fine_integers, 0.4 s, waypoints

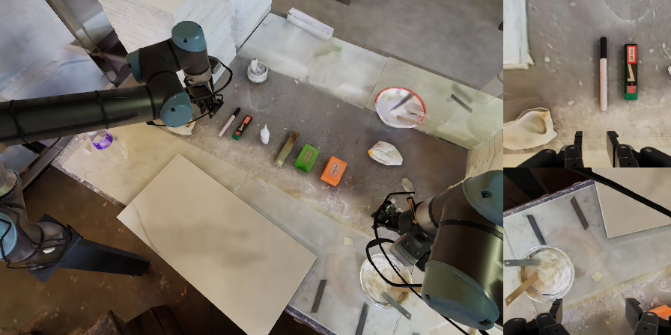R 475 -377 272, 0 0 -100, 35 94 0, 72. L 627 251 148, 0 1 -100, -1 -100 -1, 30. Camera 226 -151 907, 36 20 -91, 49 -87 0
47489,-37679,27234,5542,30899,63,7239,62749,25056,14806,-31360,110,25,2999

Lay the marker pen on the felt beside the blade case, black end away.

47496,-37680,27241,5547,30895,65,7241,59946,26295,17654,-31351,117,44,3035
